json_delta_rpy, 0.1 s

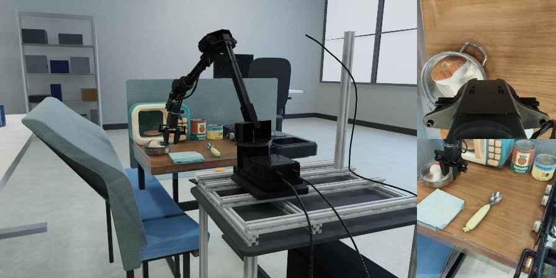R 354 144 41, 0 15 -99, 6 -99 -15, 28. Camera -755 377 278, 93 -31 -20, -32 -95 0

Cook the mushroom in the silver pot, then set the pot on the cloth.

{"arm": {"position": {"x": 0.6, "y": 1.4, "z": -6.2}, "rotation": {"roll": 0.1, "pitch": -0.3, "yaw": -0.2}, "grip": 0.42}}
